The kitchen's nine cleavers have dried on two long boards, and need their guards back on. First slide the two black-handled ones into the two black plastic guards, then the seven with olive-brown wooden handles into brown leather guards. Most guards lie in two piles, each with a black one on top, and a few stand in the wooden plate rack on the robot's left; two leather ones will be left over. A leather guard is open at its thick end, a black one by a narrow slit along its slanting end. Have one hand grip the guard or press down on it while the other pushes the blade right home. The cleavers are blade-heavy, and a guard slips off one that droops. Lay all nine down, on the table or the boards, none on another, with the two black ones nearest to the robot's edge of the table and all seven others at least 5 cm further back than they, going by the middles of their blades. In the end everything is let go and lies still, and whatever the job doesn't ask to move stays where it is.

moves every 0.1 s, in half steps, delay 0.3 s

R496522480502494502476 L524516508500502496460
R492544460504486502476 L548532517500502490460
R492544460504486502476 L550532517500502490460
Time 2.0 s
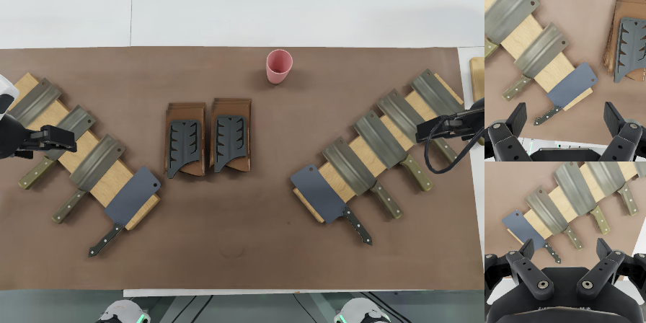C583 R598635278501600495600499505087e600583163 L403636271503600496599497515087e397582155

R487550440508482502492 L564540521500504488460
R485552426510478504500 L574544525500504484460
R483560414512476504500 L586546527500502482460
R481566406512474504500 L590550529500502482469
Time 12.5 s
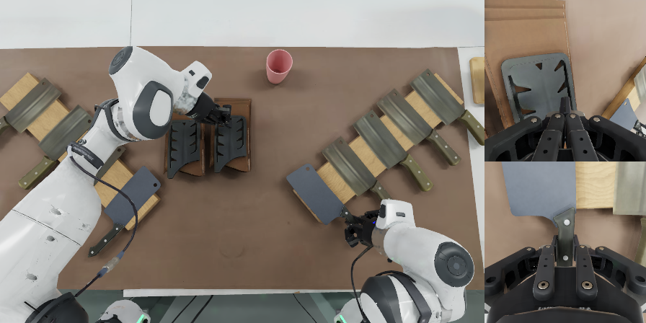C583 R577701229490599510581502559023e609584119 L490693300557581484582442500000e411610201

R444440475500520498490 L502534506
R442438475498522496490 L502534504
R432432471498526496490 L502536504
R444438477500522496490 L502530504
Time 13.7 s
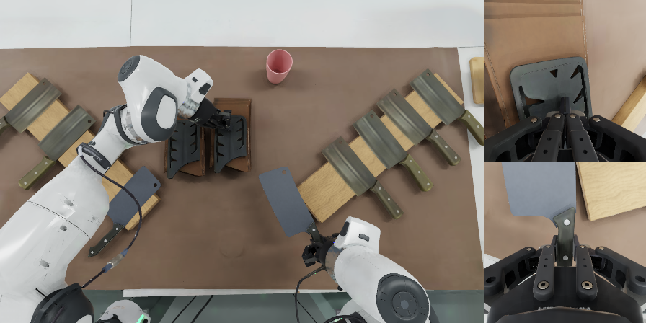C583 R545681218494600506593503536023e607586113 L490702300557580483582442500000e411613203

R430472481494522494490 L502520504
R424476481494524494490 L502520504
R414478477492528494490 L502520502
R428480483494522494490 L502518498
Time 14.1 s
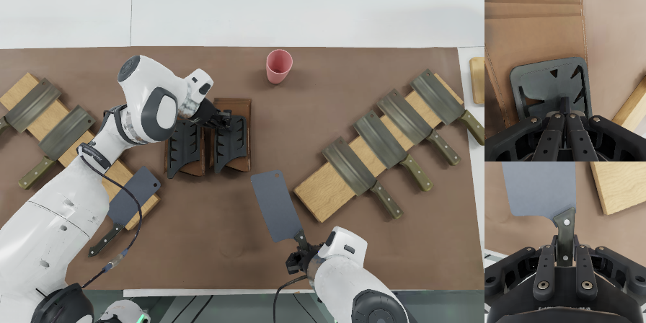C583 R536677214495600505596503529023e605585114 L490702300557580484582442500000e411613203

R426482481492522494490 L500518498
R422480479492524496490 L500516496
R420480479492526496490 L500516496
R414492477492528494490 L500516496
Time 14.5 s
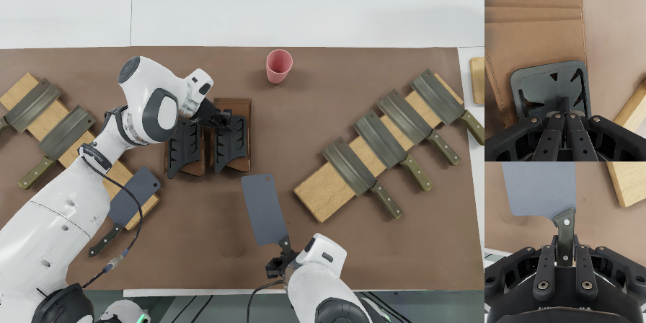C583 R524676210497600503598503518023e601584119 L490702301557581485581442500000e411613203

R414506477492528494490 L500516496
R436508485494522494490 L500516496
R458522507496516496490 L500516496
R476528526498512496490 L500516496
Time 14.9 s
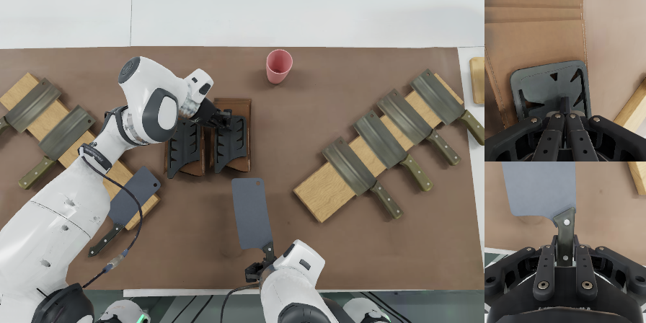C583 R512676205498600499600502508023e597582124 L490702301557581485581442500000e411613203

R486526536500510498490 L500516496
R493522542502508496490 L500516496
R495516542504508496490 L500516496
R496510540506506494490 L500516496
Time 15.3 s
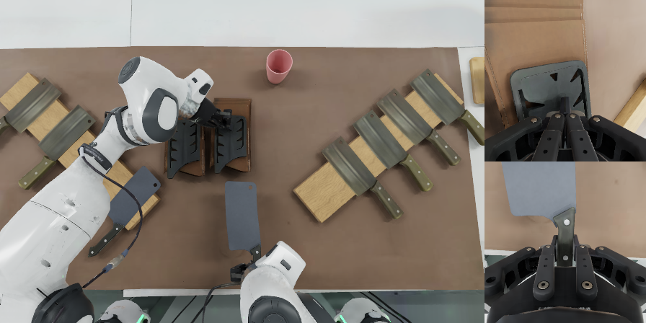C583 R508681206497600496600503504023e594581130 L490702301557581485581442500000e411613203

R498506538506506494490 L500516496
R498500532506504494490 L500516496
R498500532506504494490 L500516496
R498500532508504494490 L500516496
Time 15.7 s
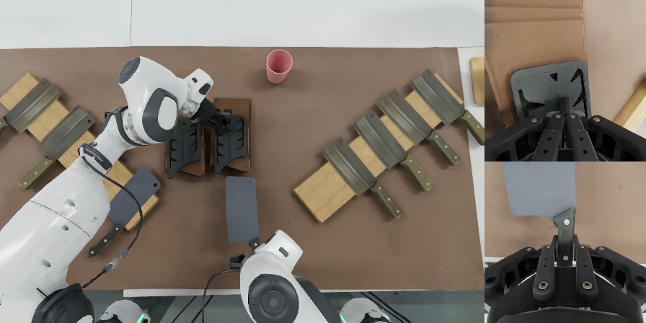C583 R507684209497600495600503503023e592581134 L490702301557581485581442500000e411613203

R500502534508504494490 L500516496
R500500532508504494490 L500516496
R500498526506504494490 L500516496
R500494522506504494490 L500516496
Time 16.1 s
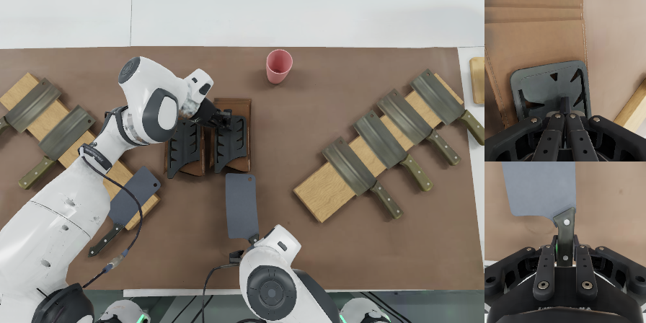C583 R507686211497600495600503503023e591581137 L490702301557581485581442500000e411613203

R500492520506504494490 L500516496
R500490520506504494490 L500516496
R500490518508504494490 L500516496
R502490518508504494490 L500516496
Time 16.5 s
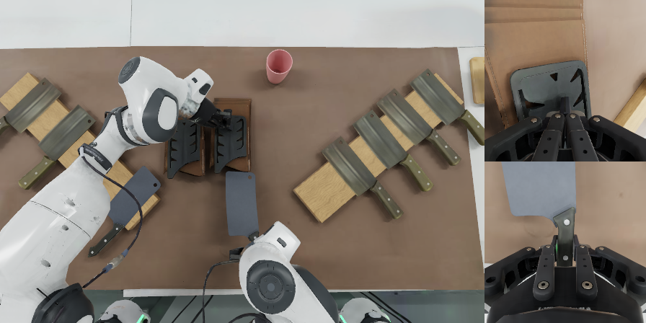C583 R507687212497600495600503503023e591581138 L490702301557581485581442500000e411613203

R502490518508504494490 L500516496
R502490518506506494490 L500516496
R502490518506506496490 L500516496
R502490518506506496490 L500516496
R502490518506504496490 L500516496
R502490516506504494490 L500516496
R502490516506504494490 L500516496
R502490516506504494490 L500516496
R502490516506504494490 L500516496
R502490516506504494490 L500516496
R500492514506504496490 L500516496
R500494508 L500516496
R502498504 L500516496
L500516496
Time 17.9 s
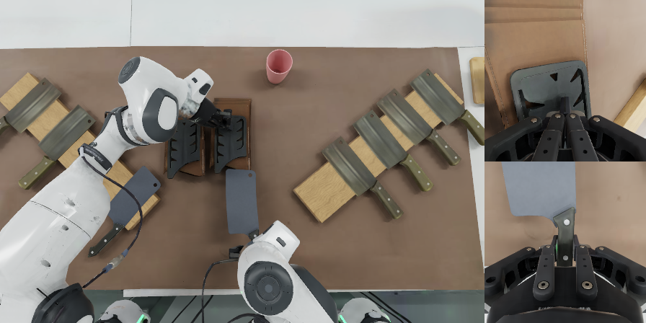C583 R507686214499600498600502502023e591581138 L490702301557581485581442500000e411613203

L500516496
L500516496
R504506500 L500516498
R502514498 L500514500
R502520496 L500514500
R504526496502502500490 L500514500
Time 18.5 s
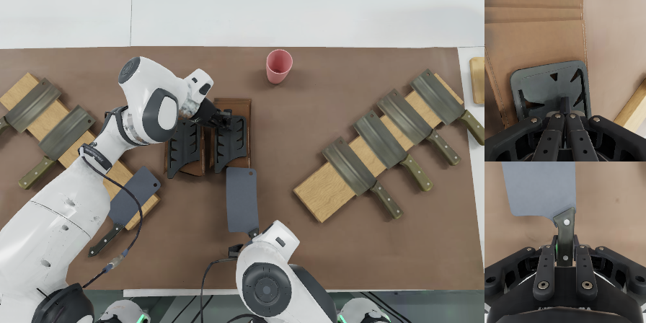C583 R507686215499600498600501502023e590581139 L490702301557581485581442500000e411613203

R504528498 L500514500
R506530498506502500490 L500514500
R506530498 L500514500
R506530496 L500514500
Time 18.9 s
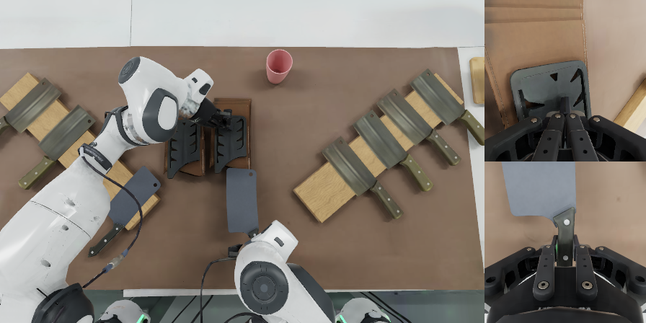C583 R507688214499600498600501501023e590581139 L490702301557581485581442500000e411613203

R508524496 L500514500
R508520496 L500514500
R508516496 L500514500
R508514496 L500514500
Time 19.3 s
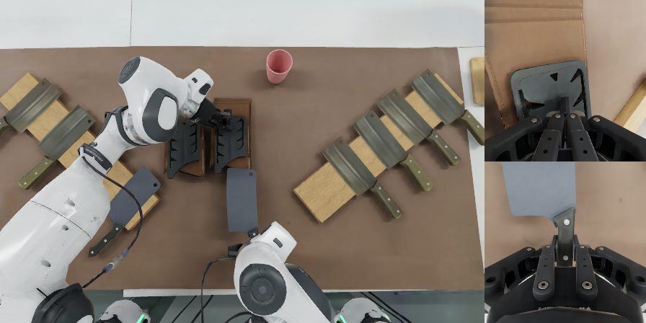C583 R506690214499600500600501501023e590581140 L490702301557581485581442500000e411613203

R508516504 L500514500
R508516510 L500514500
R506516516 L500514500
R506516520 L500514500
R504514516 L500514500
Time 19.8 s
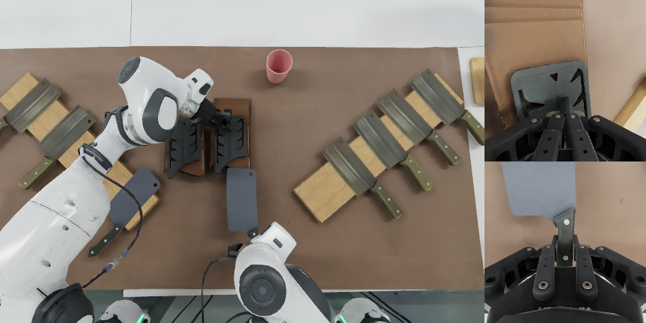C583 R507691214499600500600501501023e590581140 L490702301557581485581442500000e411613203

R500512516 L500514500
R500510518 L500514500
R498510516 L500514500
R498508518 L500514500
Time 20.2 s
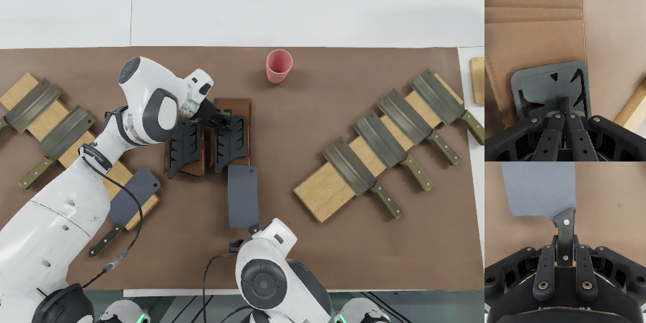C583 R507692217500600501600500500023e589581142 L490702301557581485581442500000e411613203

R498508520 L500514500
R498508518 L500514500
R498508512 L500514500
R498506508 L500514500
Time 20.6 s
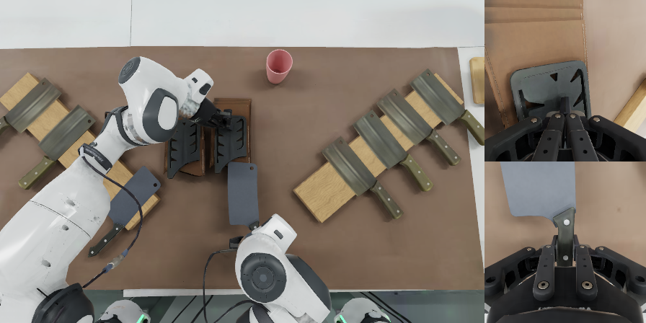C583 R507692219500600500600500500023e588581144 L490702301557581485581442500000e411613203

R500506504 L500514500
R500506502 L500514500
R500506502 L500514500
R500506502 L500514500
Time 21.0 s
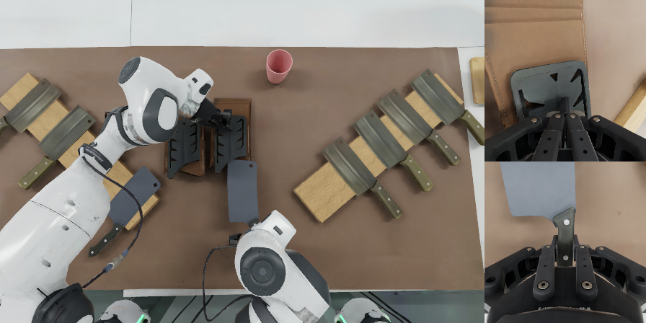C583 R507693220500600500600500500023e588581145 L490702301557581485581442500000e411613203

R500506502 L500514500
R500506502 L500514500
R500506502 L500514500
R502504500 L500514500
L500514500
R502502498 L500514500
R502502498 L500514500
R502492500496498500490 L500514500
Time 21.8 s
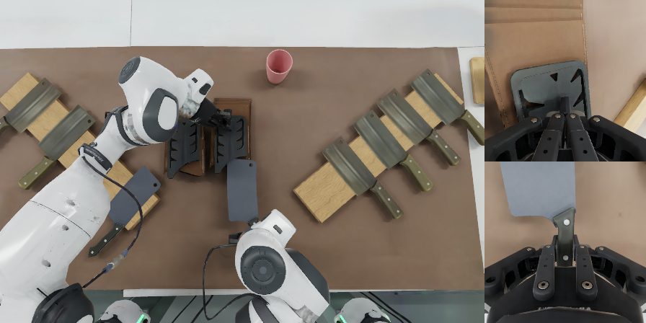C583 R507693221499600501600501500023e588581146 L490702301557581485581442500000e411613203

R502484500492498500490 L500514500
R500476502490498500490 L500514500
R498468502488498500490 L500514500
R496472500490498500490 L500514498
R494478496492496502490 L500514498
R486482488494496502490 L500514498
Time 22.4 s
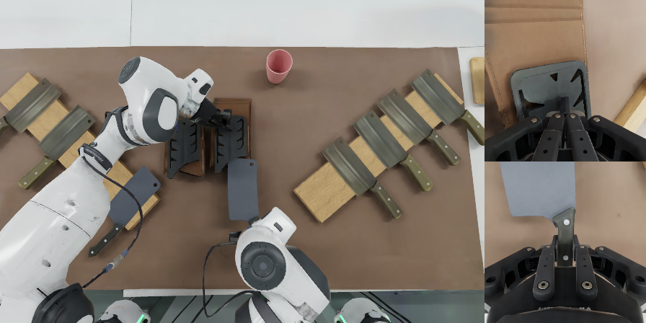C583 R507692222500600498600500500023e588581147 L490702301557581485581442500000e411613203

R478484482494496502490 L500514498
R470484476494496502490 L500514498
R464482470 L500514498
R462484468 L500514498
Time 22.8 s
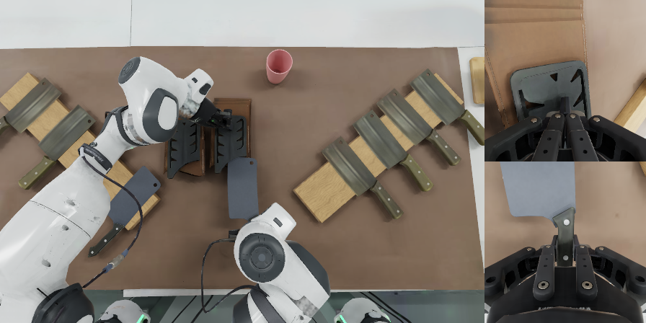C583 R507691223500600497600500500023e588581149 L490702301557581485581442500000e411613203

R462484468 L500514498
R464484468 L500514498
R464486468 L500514498
R472488472 L500514498
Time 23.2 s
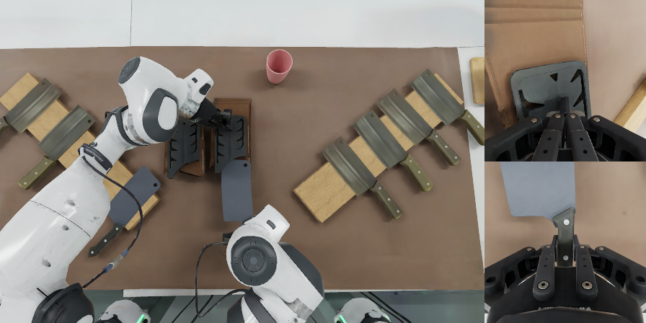C583 R502690221499600496600501501023e587582150 L490702301557581485581442500000e411613203

R482490480 L500514498
R492492494 L500514498
R494494504 L500514498
R494498514 L500514498
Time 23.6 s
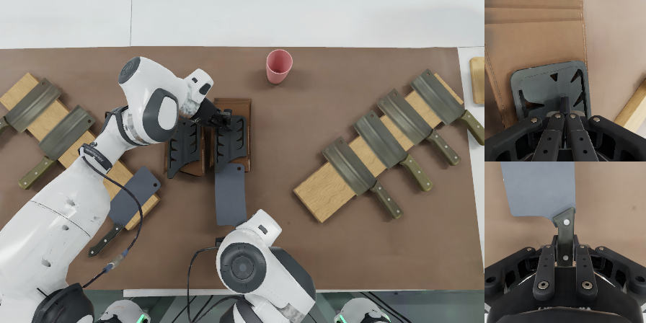C583 R498689218499600496600501501023e586582151 L490702301557581485581442500000e411613203

R496500524 L500514498
R496502530 L500514498
R498502534 L500514496
R498500528 L500514494
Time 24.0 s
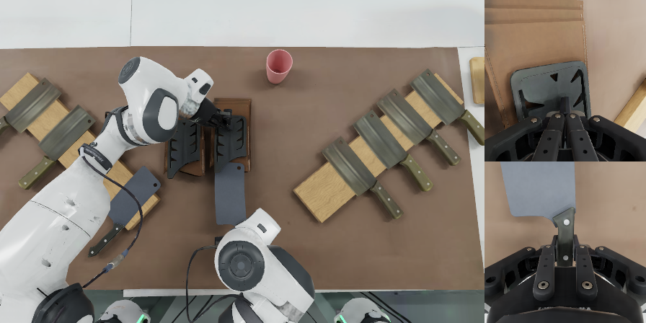C583 R498689220499600495600501501023e586582152 L490702301557581486581442500000e411613203

R500500530 L500512492
R502500530 L500512490
R502502532 L500512488
R504500530 L500512486
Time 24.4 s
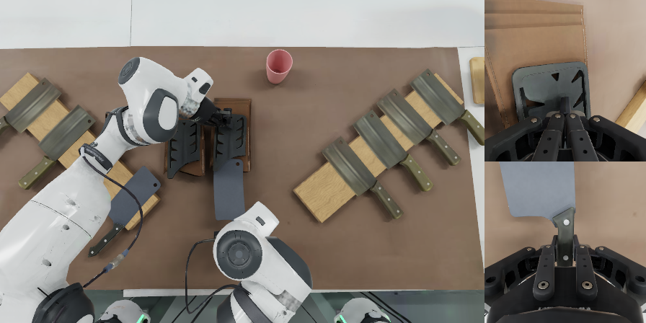C583 R497690223499600495600501501023e585583155 L490703302558581487581442500000e411613203

R504502532 L500512486496504502500
R506502536 L500512484496504502500
R506502538 L500512484494504502500
R506500534 L500510482494504502500
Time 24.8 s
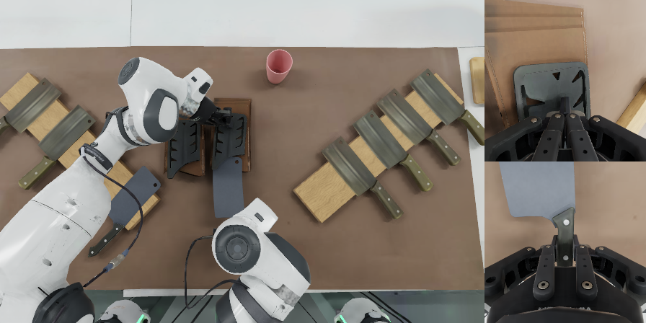C583 R497691224499600494600501502023e585583157 L490703303558581488581442500000e411613203

R506500530 L500510480494504502500
R508498526 L500510480494504502500
R508498524 L500510480494504502500
R508496522 L500510480494504502500
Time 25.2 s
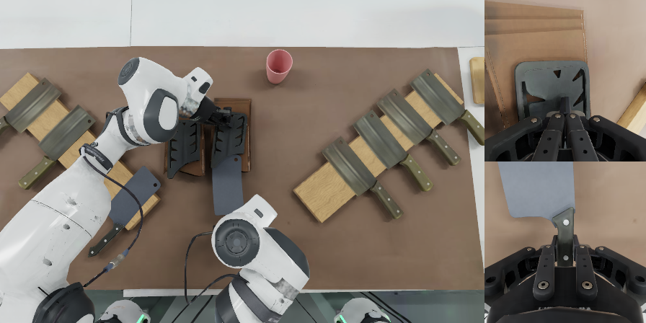C583 R497691226499600494600501502023e584583159 L490703303558581488581442500000e411613203

R508496522 L500510480494504502500
R508496522 L500510480494504502500
R508496522 L500510480494504502500
R508496522 L500510480494504502500
R506496520 L500510480494504502500
R506496518 L500510480494504502500
R506496518 L500510480494504502500
R506496518 L500510480494504502500
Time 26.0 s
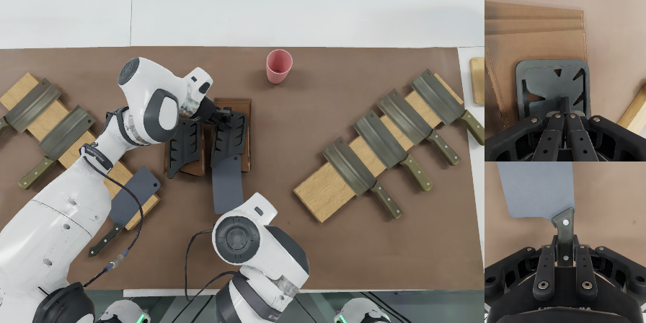C583 R497691227499600494600501501023e584584160 L490703303558581488581442500000e411613203

R506496516 L500510480494504502500
R506496516 L500510480494504502500
R506496516 L500510480494504502500
R506496516 L500510480494504502500
R506496516 L500510480494504502500
R506496514 L500510480494504502500
R506496512 L500510480494504502500
R504496510 L500510480494504502500
L500510480494504502500
R494496492 L500510480494504502500
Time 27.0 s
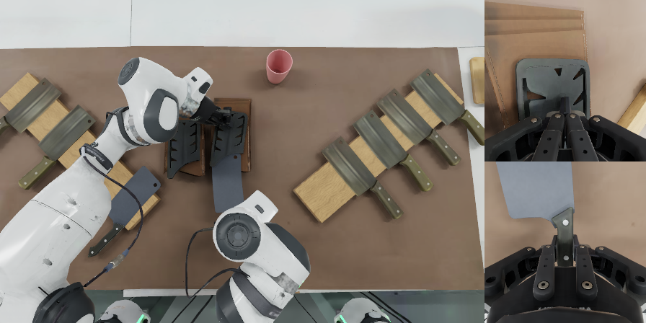C583 R498691229500600494600500501023e584584160 L490703303558581489581442500000e411613203

R494496486 L500510480494504502500
R494496484 L500510480494504502500
R494496484 L500510480494504502500
R494496484 L500510480494504502500
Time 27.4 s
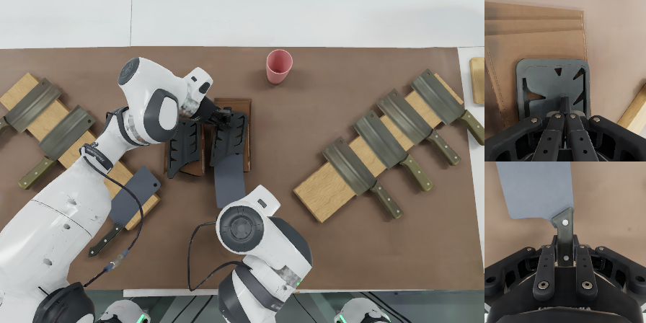C583 R499691231500600494600500500023e584584161 L490703303558581489581442500000e411613203

R494496484 L500510480494504502500
R494496484 L500510480494504502500
R494496484 L500510480494504502500
R496496486 L500510480494504502500
R500496490 L500510480494504502500
R500496492 L500510480494504502500
R500496492 L500510480494504502500
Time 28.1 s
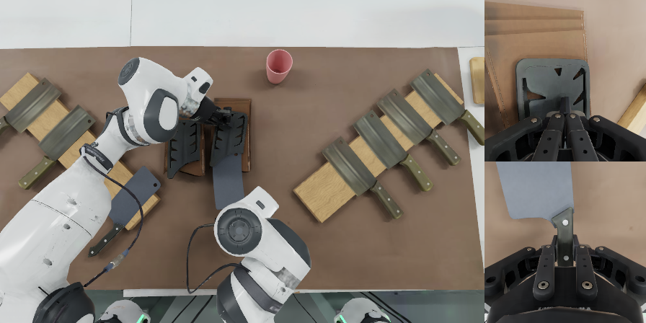C583 R498691230500600494600501501023e584584161 L490703303558581488581442500000e411613203

R500496492 L500510480494504502500
R500496492 L500510480494504502500
R494496492500504500490 L500510480494504502500
R486496490500510498490 L500510480494504502500
R480496492500514498490 L500510480494504502500
R476496496500516496490 L500510480494504502500
R478498502500516496490 L500510480494504502500
R480500508500516494490 L500510480494504502500
R482504516500516494490 L500510480494504502500
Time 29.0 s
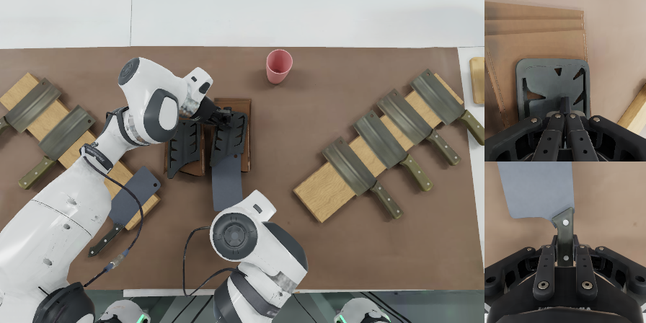C583 R495691227500600495600500497023e583584161 L490703303558581488581442500000e411613203

R482506522500514494490 L500510480494504502500
R482508526500514496490 L500510480494504502500
R482508526500514496490 L500510480494504502500
R486510532500514496490 L500510480494504502500
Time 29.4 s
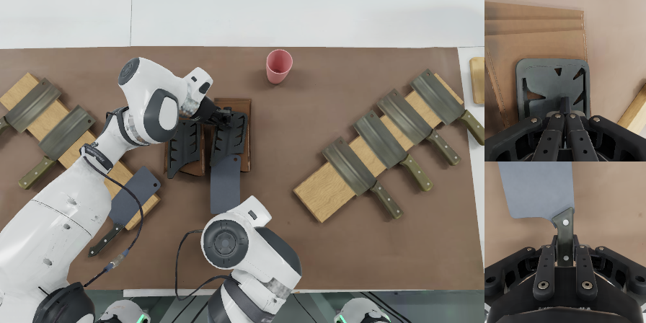C583 R493690226500600495600499493023e583584161 L490703303558581488581442500000e411613203

R488512536500512494490 L500510480494504502500
R493514542500510494490 L500510480494504502500
R495516546500510496490 L500510480494504502500
R497516548500508496490 L500510480494504502500
